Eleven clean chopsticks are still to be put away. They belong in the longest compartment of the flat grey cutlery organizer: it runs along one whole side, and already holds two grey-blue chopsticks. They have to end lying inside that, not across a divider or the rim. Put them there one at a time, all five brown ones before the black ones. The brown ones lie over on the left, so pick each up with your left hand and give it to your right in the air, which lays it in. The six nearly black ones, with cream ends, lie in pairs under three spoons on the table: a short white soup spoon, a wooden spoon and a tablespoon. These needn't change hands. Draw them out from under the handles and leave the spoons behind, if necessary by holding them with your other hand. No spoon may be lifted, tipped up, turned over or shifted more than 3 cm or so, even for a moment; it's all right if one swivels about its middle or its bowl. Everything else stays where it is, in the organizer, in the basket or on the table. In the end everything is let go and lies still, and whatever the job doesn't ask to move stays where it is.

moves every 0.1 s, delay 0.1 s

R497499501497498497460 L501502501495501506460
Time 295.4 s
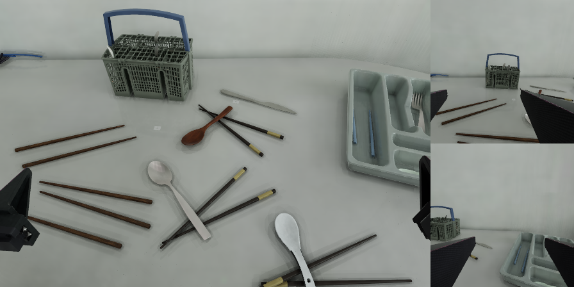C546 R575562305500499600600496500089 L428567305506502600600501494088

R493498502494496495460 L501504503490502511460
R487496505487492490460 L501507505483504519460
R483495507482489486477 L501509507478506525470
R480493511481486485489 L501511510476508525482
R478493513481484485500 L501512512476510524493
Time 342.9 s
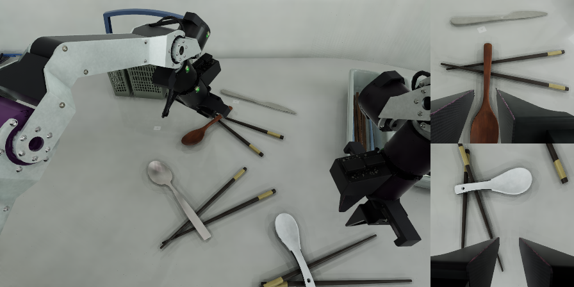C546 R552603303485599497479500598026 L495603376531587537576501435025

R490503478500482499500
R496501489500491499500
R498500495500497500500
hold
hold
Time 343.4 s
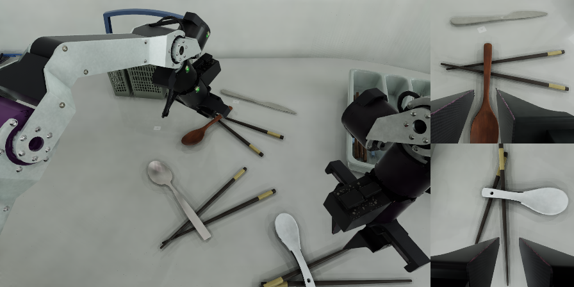C546 R550604298486599495464500593026 L495603376531587537576501435025

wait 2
R499508498500498500500
R499516497
R500523495500498499500
R500527494499498499500
R500524495
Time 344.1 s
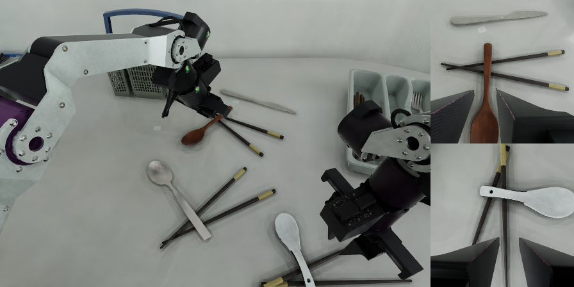C546 R549611297486599496462498592026 L495603376531587537576501435025

R501519496
R501510498499499500474
R501505499499499500474
R500502500499500500487
R500502499
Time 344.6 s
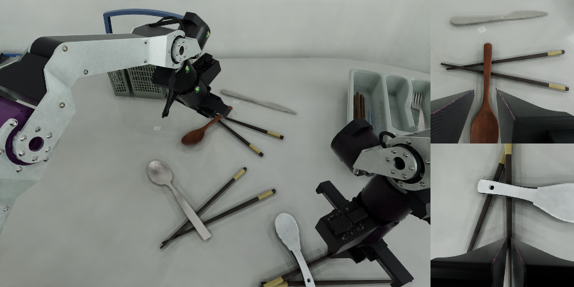C546 R549615297487599495460499592005 L495603376531587537576501435025

hold
R501502500
R502501496499507500496
R503500492500514500496
R504498488500518499496
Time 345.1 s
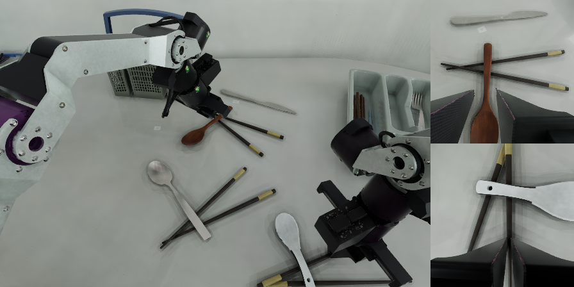C546 R549615296486599497469499595005 L495603376531587537576501435025

R504497485499519499496
R506498490500511497496
R507499496502504494496
R515500502502501494496
R523499503501500497496
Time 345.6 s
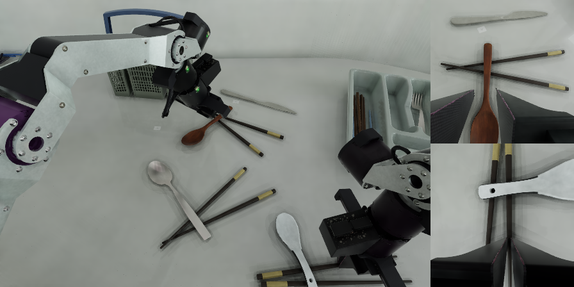C546 R553615293491600499485500599005 L495603376531587537576501435025

R532499504
R535498504500502498496
R537498505
R536498505
R536498505
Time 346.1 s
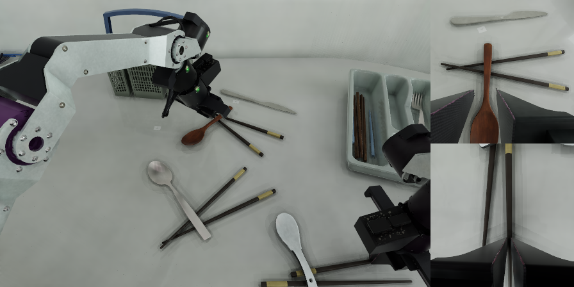C546 R569615294494600499485500599005 L495603376531587537576501435025

R536498506
R536498506
R536499506
R534486506
R530474507
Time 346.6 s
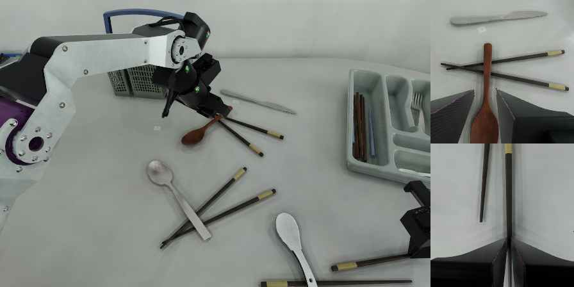C546 R586613296493600497485502599005 L495603376531587537576501435025

R523464520501510499496
R517461531502517499496
R510466544502527499496
R505474552501535500496
R500479555500536501496
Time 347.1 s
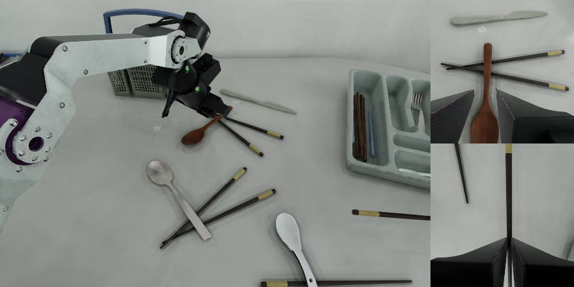C546 R593598310494600500524502597005 L495603376531587537576501435025

R498481555500536502496
R498486555500536502496
R499491554500536501496
R499497553500536501496
R498499553501536502496
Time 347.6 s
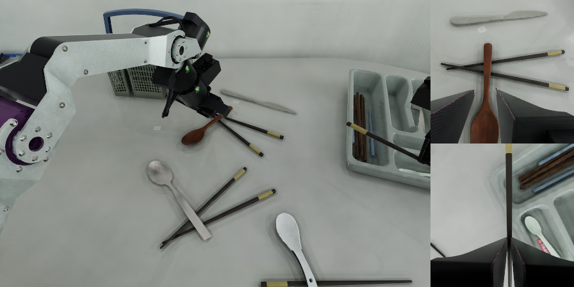C546 R593592335492600504580504559005 L495603376531587537576501435025

R498500554501536502496
R498500555501536502496
R497500557502536501496
R497500557502536501496
R497505552502532501496
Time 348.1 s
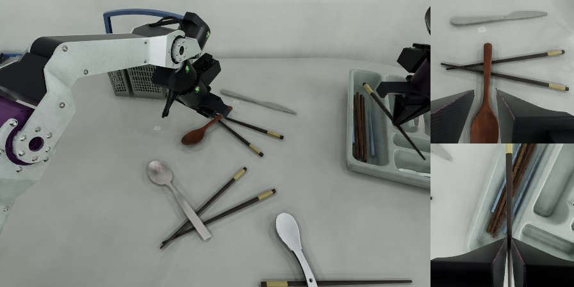C546 R592592360493599510600507495005 L495603376531587537576501435025

R498511548502527500496
R497526530501516500496
R496538517501506500496
R497539504
R498536499
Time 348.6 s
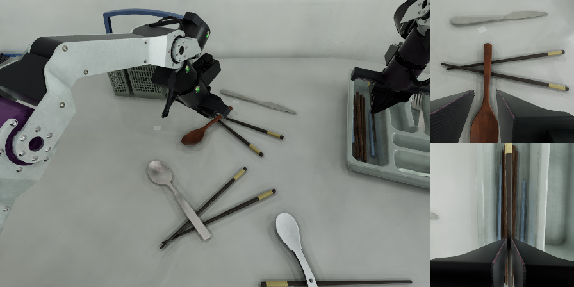C546 R590604373495599514595509470005 L495603376531587537576501435025

R498520498
R498507498
hold
R500497502
R500496502
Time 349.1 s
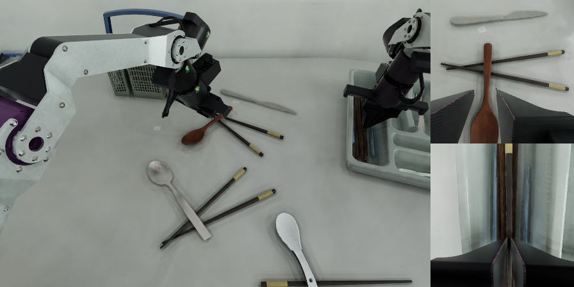C546 R590610372495599512595508470005 L495603376531587537576501435025

R500496502
R500497502
R500497501
hold
hold
hold
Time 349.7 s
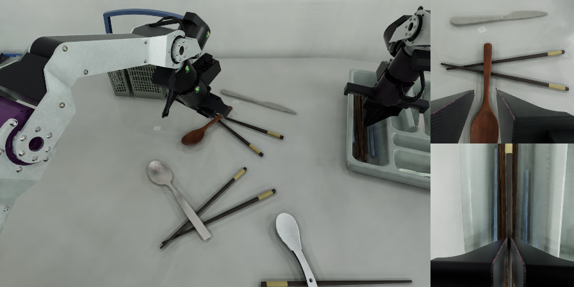C546 R590609372495599513595508470005 L495603376531587537576501435025

hold
hold
R500501500500500500514
R500500500500500500511
R500501500500500500507
hold
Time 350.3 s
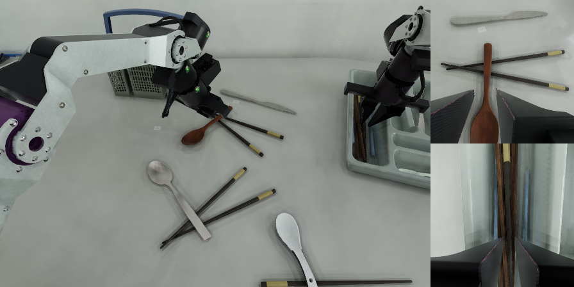C546 R590609373495599513595508470015 L495603376531587537576501435025

hold
hold
R501488500
R501476499
R501462496501497499511
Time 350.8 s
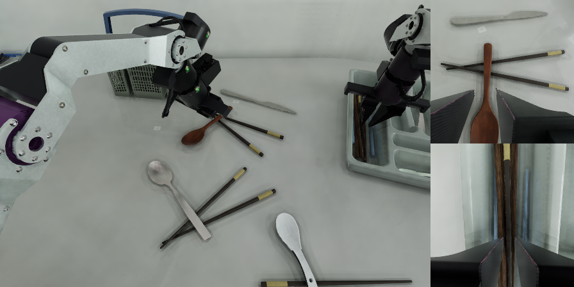C546 R590606372495599512595508470015 L495603376531587537576501435025

R500454491501493499511
R494468474500482500507
R488487459500474500500
R481503441497468500500
R477507432496464499500
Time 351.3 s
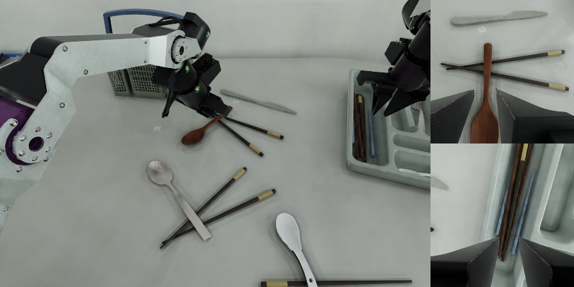C546 R587595360494599511600506502026 L495603376531587537576501435025

R475507428496461499500
R475506428497462499500
R477506430498464498500
R478507432499464498500
R478506433499463498500
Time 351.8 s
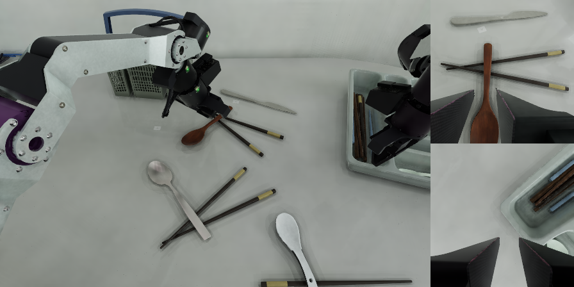C546 R576599328494600503577503564026 L495603376531587537576501435025

R479506433499463498500
R479507434499464498500
R479507435500464497500
R481507440501466498500
R483506445501469498500
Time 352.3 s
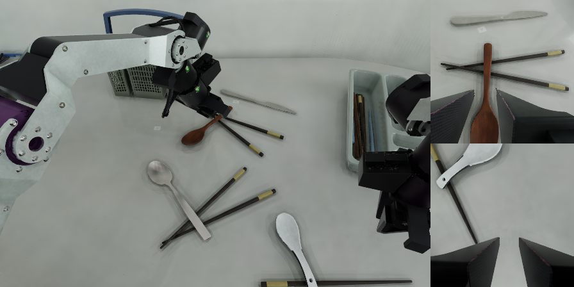C546 R565603298498600499523502597026 L495603376531587537576501435025

R488504460501477499500
R491503471501484500500
R496501486501492500500
R499500494500497500500
hold
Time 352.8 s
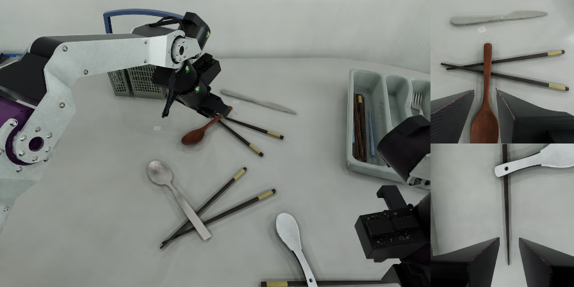C546 R561604287499600501500499600026 L495603376531587537576501435025

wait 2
R501508499500499500500
R501516499500498500500
R501523498
R502527496498498499500
R502523496
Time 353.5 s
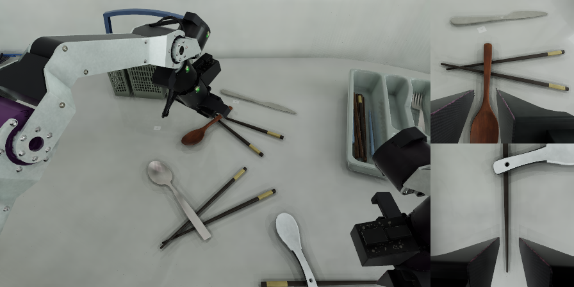C546 R561611287499600502497498600026 L495603376531587537576501435025

R502518496
R501510498499500500475
R501505499499500500475
R500502499499500500488
R500502498
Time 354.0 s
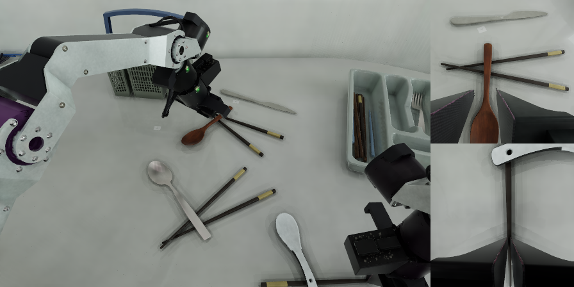C546 R562615287499600501496499600004 L495603376531587537576501435025

R501502498
R501502498
R509501497499496499497
R518499497499492498497
R529498495500493496497
R534498494500495496497
R535498495500500497497
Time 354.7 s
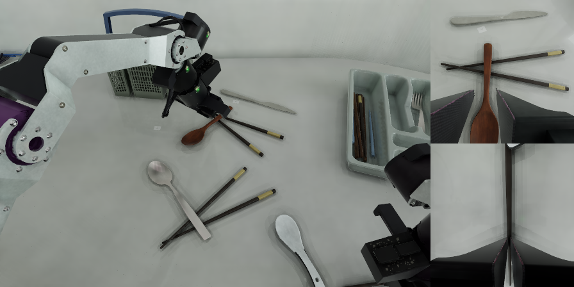C546 R571615285503600500484500599004 L495603376531587537576501435025

R535498495501504498497
R535498494501505499497
R536498494501506500497
R532482497500505500497
R528466500500504500497
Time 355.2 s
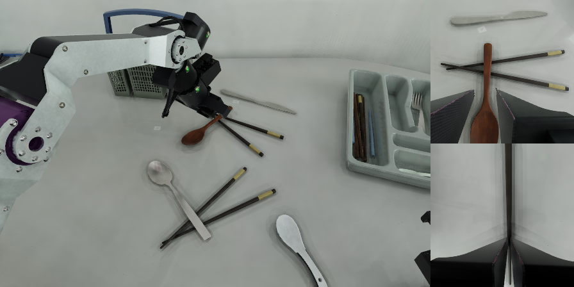C546 R587613281504600497488503599004 L495603376531587537576501435025

R523464517503512499497
R518472529504520499497
R512483540502528500497
R509489546500534501497
R505492553500535501497
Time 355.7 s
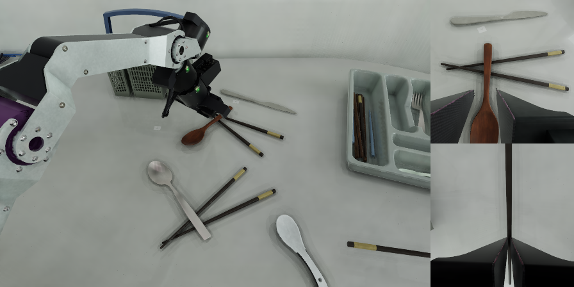C546 R596601294505600499529500596004 L495603376531587537576501435025

R502493555500536502497
R499493556501536502497
R498493557501535501497
R495493560501535501497
R493493562501535501497
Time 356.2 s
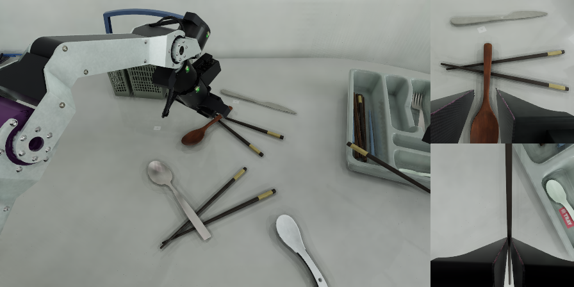C546 R596597319501600498583500556004 L495603376531587537576501435025

R492494566502535501497
R491494568502536501497
R491494571502536501497
R490494573502535500497
R491500566502530500497
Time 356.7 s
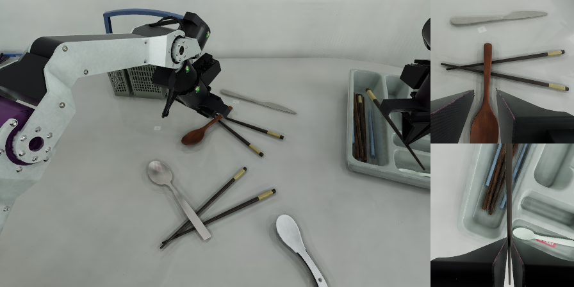C546 R592593349500600499600500495004 L495603376531587537576501435025

R492506561502527500497
R494523542502518500497
R496539527501510501497
R497542511500503501497
R498537502
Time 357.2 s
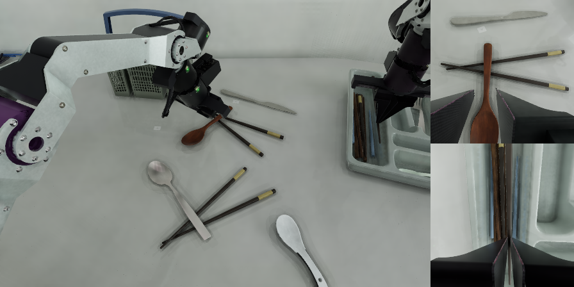C546 R590604365500600502595501470004 L495603376531587537576501435025

R498520498
R499507499
hold
R499498502
R499498502
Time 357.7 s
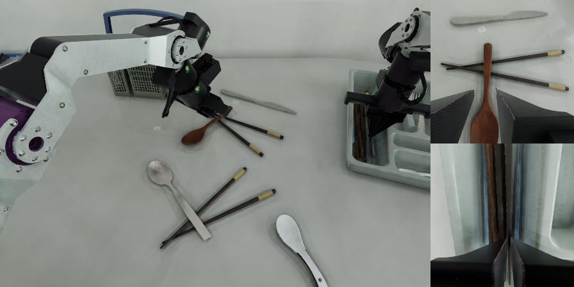C546 R590610364500600501595501470004 L495603376531587537576501435025

R499498502
R499498502
R499498501
hold
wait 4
R500500500499500500514
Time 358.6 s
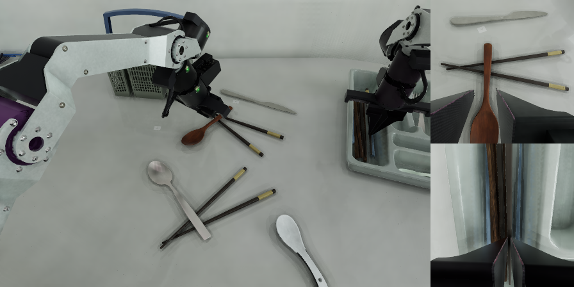C546 R590609365499600502595501470004 L495603376531587537576501435025

R500500500499500500512
R500501500500500500508
R500503499
hold
hold
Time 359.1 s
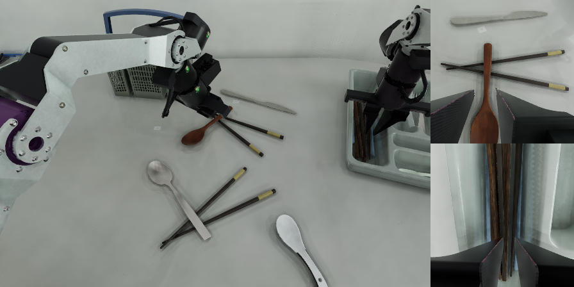C546 R590609365499600502595501469015 L495603376531587537576501435025

R500489500 L501508502500501500500
R500478500 L502517504500503500500
R495464501501498500511 L502524504
R489456502503495499511 L501526503
R469471502507487499507 L500523501
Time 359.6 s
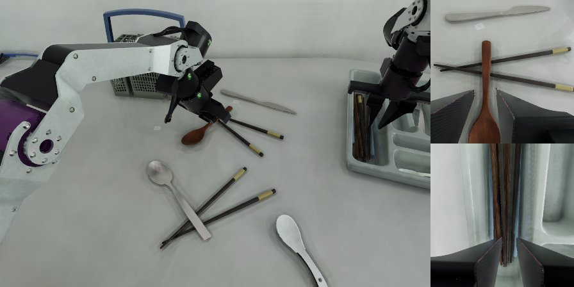C546 R588599364499600500596501471025 L496609378532587537575501433025

R452488501510480498500 L499520500
R438503495509475498500 L499513499
R433509492509473499500 L499507499
R434510491509473500500 L500502499
R434508491509472501500
